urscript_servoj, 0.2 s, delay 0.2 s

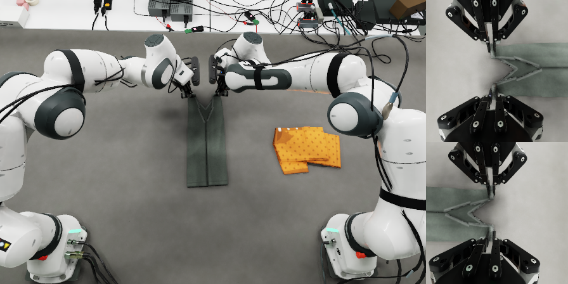R joints 17 57 21 -78 -5 141 -59, 614 -52 25, -1 29 -96, 100 4 0, 12. L joints -24 50 -11 -87 -10 146 64, 605 75 23, 1 -30 -96, -100 -4 0, 12. Camera -49 4 1023, 39 -3 -92, -1 -100 3
servoj([0.2900, 0.9967, 0.3739, -1.3623, -0.0884, 2.4579, -1.0331]) # right
rq_move(220) # right
servoj([-0.4232, 0.8805, -0.1933, -1.5105, -0.1707, 2.5473, 1.1250]) # left
rq_move(221) # left

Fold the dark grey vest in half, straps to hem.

servoj([0.2820, 0.8900, 0.3781, -1.4663, -0.0947, 2.4869, -1.0097]) # right
rq_move(255) # right
servoj([-0.4425, 0.7795, -0.1798, -1.6006, -0.1585, 2.5709, 1.1014]) # left
rq_move(255) # left
